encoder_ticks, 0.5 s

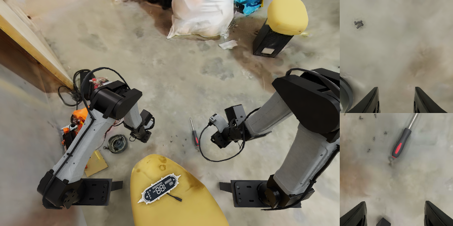R joints 15 122 26 17 -10 -23, 226 -218 291, 14 23 -96, 64 -76 -9, 57. L joints -28 168 68 10 0 -3, 264 168 113, 2 0 -100, -43 -90 -1, 34. Camera 50 2 997, 39 1 -92, 1 -100 0
2216,3435,2347,2241,1929,1783,57,1724,3959,2824,2167,2044,2012,34

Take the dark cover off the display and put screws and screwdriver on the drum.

2159,3572,2432,2290,1999,1916,58,1608,4001,2943,2130,2053,2069,24
